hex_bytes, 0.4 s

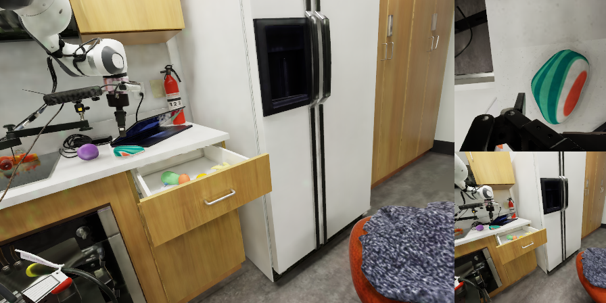R -450 158 867, -14 99 -7, -44 0 90, 87. Camera 389, -5 32 95, 99 15 0

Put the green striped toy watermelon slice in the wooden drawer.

803806800800800800003
